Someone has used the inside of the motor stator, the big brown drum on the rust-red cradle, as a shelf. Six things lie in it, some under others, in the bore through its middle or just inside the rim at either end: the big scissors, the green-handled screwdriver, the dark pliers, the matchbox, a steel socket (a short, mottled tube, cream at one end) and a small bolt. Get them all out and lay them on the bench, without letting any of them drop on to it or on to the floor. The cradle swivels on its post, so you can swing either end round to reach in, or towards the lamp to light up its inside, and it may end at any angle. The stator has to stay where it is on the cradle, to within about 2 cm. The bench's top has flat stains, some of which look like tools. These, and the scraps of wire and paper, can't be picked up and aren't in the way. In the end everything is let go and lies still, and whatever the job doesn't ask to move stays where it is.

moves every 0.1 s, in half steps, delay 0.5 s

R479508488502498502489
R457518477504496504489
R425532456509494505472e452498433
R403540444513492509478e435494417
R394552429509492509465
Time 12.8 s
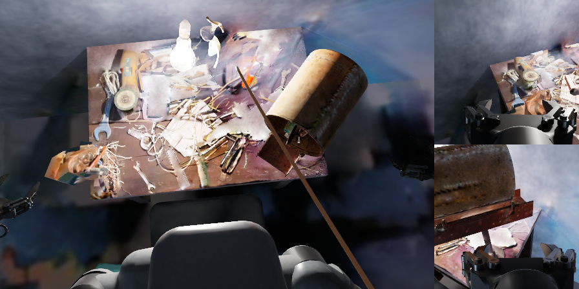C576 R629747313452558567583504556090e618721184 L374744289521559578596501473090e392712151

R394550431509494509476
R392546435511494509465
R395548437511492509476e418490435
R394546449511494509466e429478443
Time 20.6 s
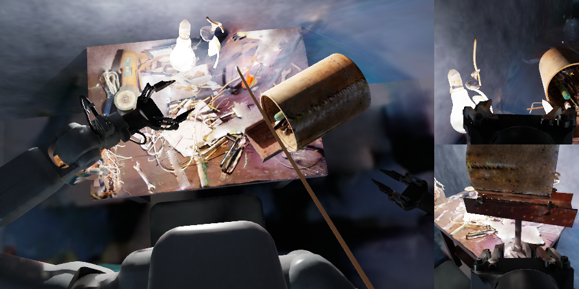C576 R616754293439553558569499573039e614701172 L493719338579528554555504417090e363680247

L564556461491502509500e578460566
L550554460493502511500e572466554
L536548466493502511500e563474541
L527538473495500509500e552480533
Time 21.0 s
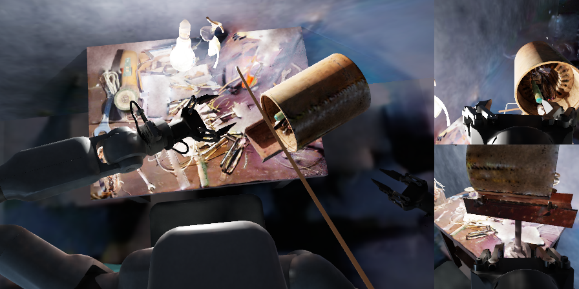C576 R615754293439553558569499573039e614701172 L517728329582534546550498413090e376669269

L518530482497500506500e539486522
L509518487e524490514
L502508496e509496505
hold
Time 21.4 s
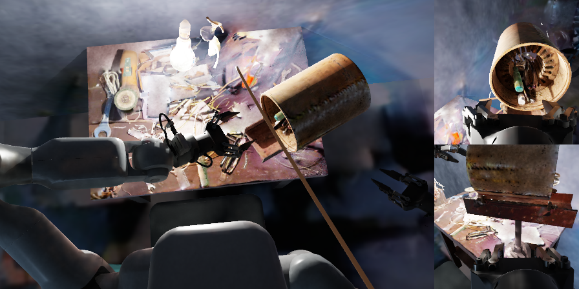C576 R615753293439553558569500573039e614701172 L528739322580542543549496413090e390662281

hold
hold
hold
L511500511494498497491
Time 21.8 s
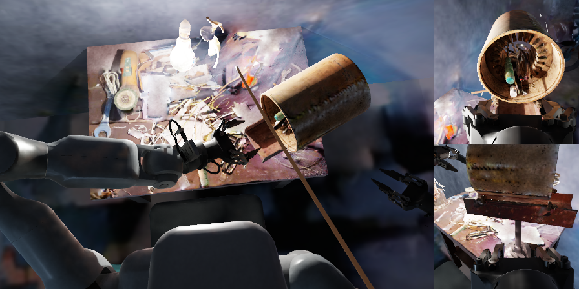C576 R615753293439553558569500573039e614701172 L530742320579545542549496413090e396660285

L524500519489498493491
L544496537483496488474
L556496550476494485479
L561494558476494485468
L559496560476494485478
L554498550480496486474
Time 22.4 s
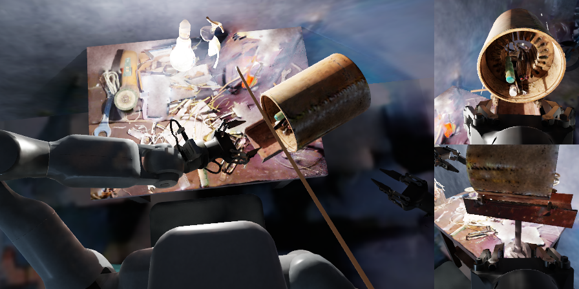C576 R615753293439553558569500573039e614701172 L532743321579545541550492414083e398661287

L547502545485496490484
L538508530491498493491
L533510523
L528514515
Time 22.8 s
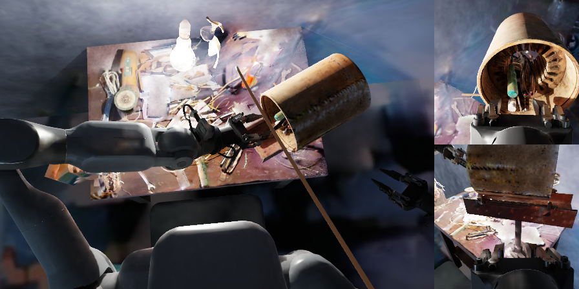C576 R615753293439553558569500573039e614701172 L544743330583544536550471419046e404667293

L528514515e520530514
L515508510e507526507
L505502506
L502496502
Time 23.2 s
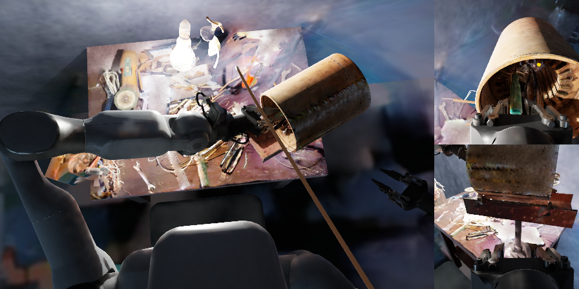C576 R615753293439553558569500573039e614701172 L552745336584542534550463422032e410673297

hold
hold
L500498500498500500469
L500498500498500500469
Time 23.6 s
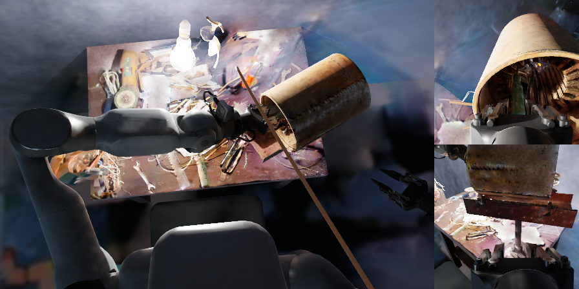C576 R615753293439553558569500573039e614701172 L555747338584542534550463422032e412677299

L500498502500500500479
L500498502500500500480
L500498502500500500480
L496486498502500500490
L491476495504500502490
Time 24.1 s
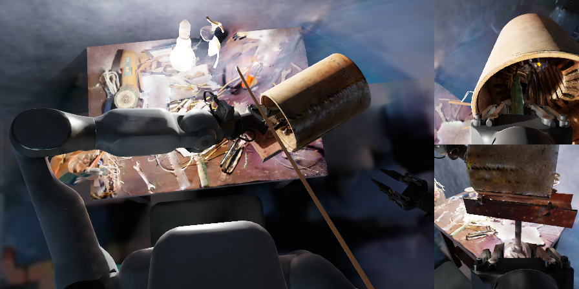C576 R615753293439553559569500573039e614701172 L555747337584542534550463422021e412676299

L486470483519498510490
L483470474532498517490
L493482471521502512490e499476494
L500496484504504504490e496500498
hold
L500496504
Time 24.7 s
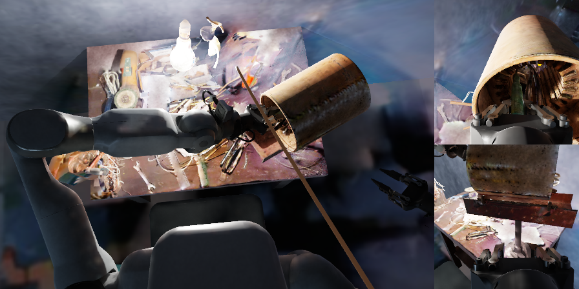C576 R615753293439553559569500573039e614701172 L553744337582543538553469421021e412674298

L498496502
L500496502
hold
hold
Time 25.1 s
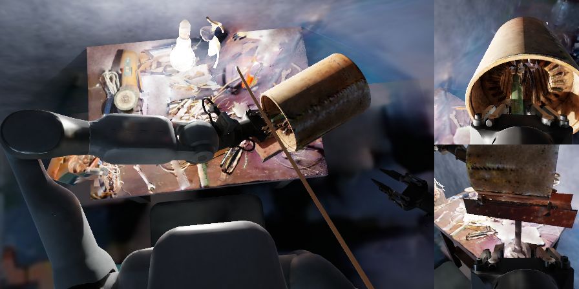C576 R615753293439553559569500573039e614701172 L552742333580544540553479418021e411670297

hold
L476498485504500502490
L454500469506502503490
L419502442511506507490
L395502425515508508490
L384504418515510508490
L386506416513512507490
L382504428509514505490
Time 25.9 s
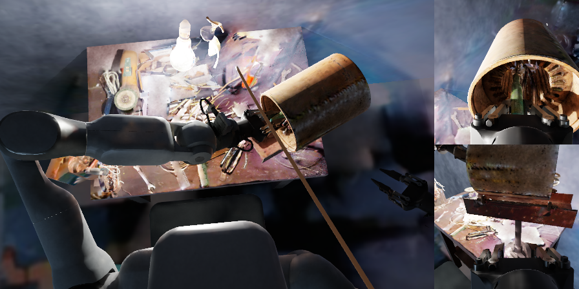C576 R615753293439553559569500573039e614701172 L548741331580543541552481417021e406669294

L375506441505516506490
L371506464502516504490
L371506478500518502490
L395526530498504502490
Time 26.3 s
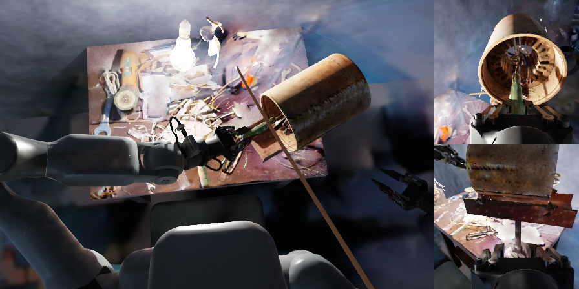C576 R615753293439553559569499573039e614701172 L526741317581543541547494412021e388665279

L416544582500490502490
L437558602500486504490
L442568609498484504490
L470576598498486504490
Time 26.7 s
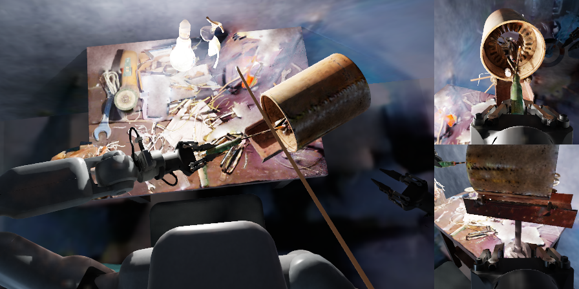C576 R615753293439553559569499573039e614701172 L501742306585544528533496406021e369666257

L491584585498488504490
L533594559498494504490
L557602546497494506490
L578606532497498506490
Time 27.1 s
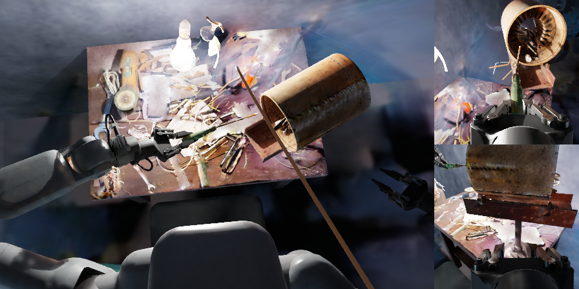C576 R615753293439553559569499573039e614701172 L487753325582546535541497409021e367671255

L582606529499498506490
L580608531499498506490
L580606531499498506490
L578606534499496506490
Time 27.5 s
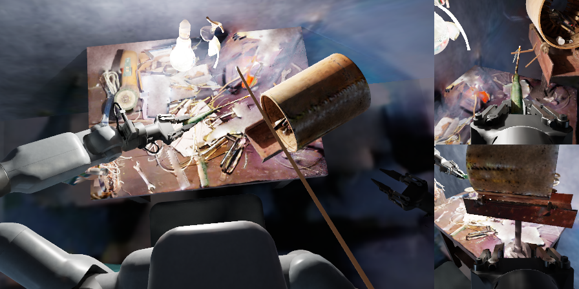C576 R615753293439553559569499573039e614701172 L492771338578549540547497412021e377676272

L580606531498496504490
L579608524
L579608522500498504490
L574608514
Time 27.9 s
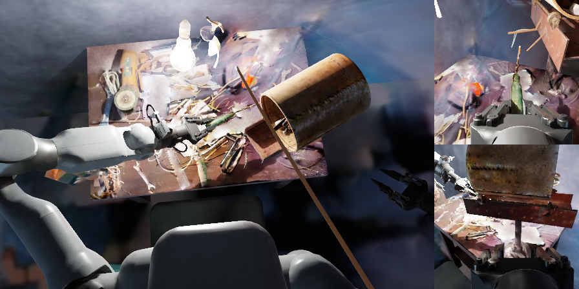C576 R615753293439553559569499573039e614701172 L508793344575553540547499412021e394689291

L574602510
L541578508
L519552506
L501534508
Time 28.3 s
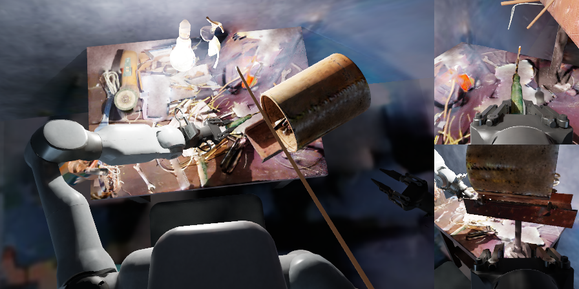C576 R615753293439553559569499573039e614701172 L527817348573556540548500413021e415708300

L500530502
L500520498e516504500
L500508500e512496503
L498502498
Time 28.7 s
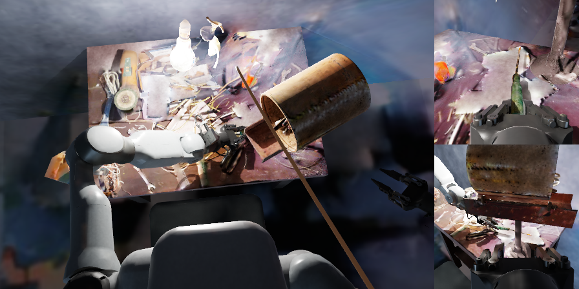C576 R615753293439553559569499573039e614701172 L535830349572556541549500413021e426719301

L496502498
hold
hold
hold
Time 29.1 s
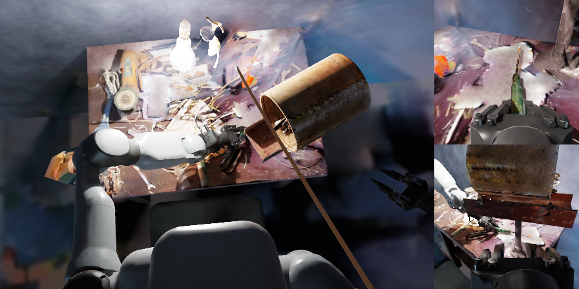C576 R615753293439553559569499573039e614701172 L536834349572555541549500413021e428722300

hold
hold
hold
L500502500500500500515
L500502500500500500515
L500500500500500500513
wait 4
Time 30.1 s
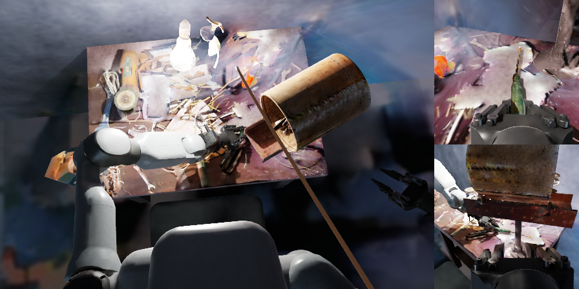C576 R615753293439553559569499573039e614701172 L535834349572556541549500413031e429722300

L489472493
L478446486
L465424472
L461418452
L452412429
L449406417
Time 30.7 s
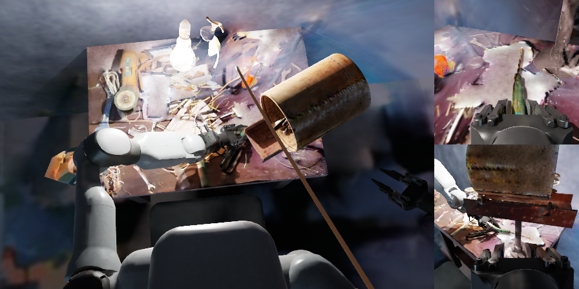C576 R615753293439553559569499573039e614701172 L535833348572556541549500413034e426719301

L450402415
L457400418
L474392428
L487386435
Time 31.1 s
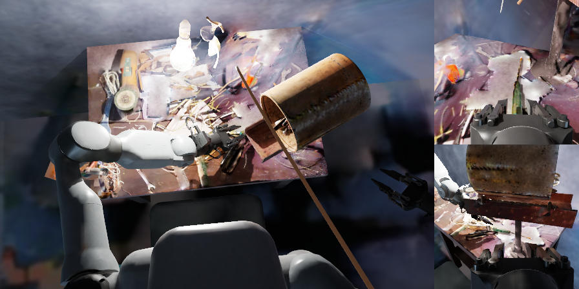C576 R615753293439553559569499573039e614701172 L525817342572556542550501413034e415706300

L508374445
L521368453
L534364462501502494500
L538368466503502494500
